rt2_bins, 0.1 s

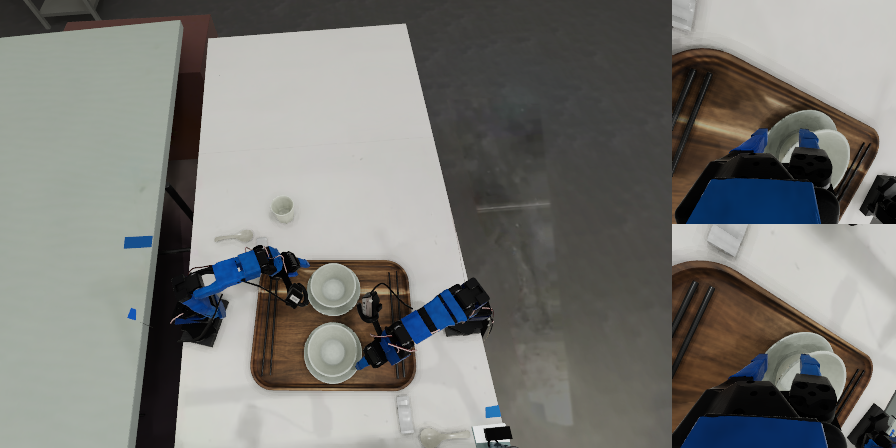R -116 -78 82, -19 37 -91, -46 79 41, 30. L 106 76 83, 18 -38 -91, 41 -81 42, 29. Camera -197 -26 912, 46 1 -89, -2 -100 -2

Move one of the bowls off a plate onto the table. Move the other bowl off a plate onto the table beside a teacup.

0 137 131 129 132 131 114 187 118 124 130 123 125 113 188
